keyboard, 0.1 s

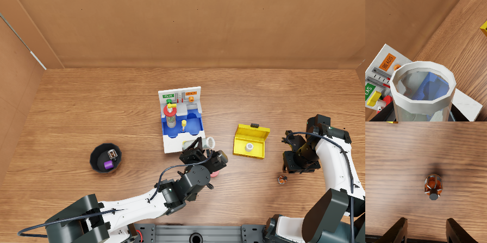R 375 804 226, -3 100 -7, 100 3 6, 37. L 61 726 289, 29 26 92, 59 71 -39, 38. Camera 923, -1 89 46, 100 1 0

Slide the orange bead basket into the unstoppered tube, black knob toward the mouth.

R> f1 s1 x1 L> x10
